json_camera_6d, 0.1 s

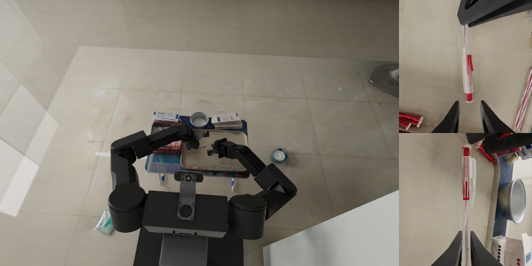R 81 71 1353, -55 -13 83, -13 -96 -24, 8. L -16 72 1328, 33 44 83, 17 84 -51, 22. Camera 1248, 1 -52 -85
{"right": {"position": [0.081, 0.071, 1.353], "rotation": [-0.825, 0.242, -0.510, -0.133, -0.961, -0.241], "gripper": 0.008}, "left": {"position": [-0.016, 0.072, 1.328], "rotation": [0.927, -0.315, -0.204, 0.173, 0.841, -0.513], "gripper": 0.022}}

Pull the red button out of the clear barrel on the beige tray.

{"right": {"position": [0.080, 0.071, 1.353], "rotation": [-0.825, 0.242, -0.510, -0.133, -0.961, -0.241], "gripper": 0.005}, "left": {"position": [-0.019, 0.072, 1.330], "rotation": [0.930, -0.313, -0.190, 0.179, 0.841, -0.511], "gripper": 0.022}}
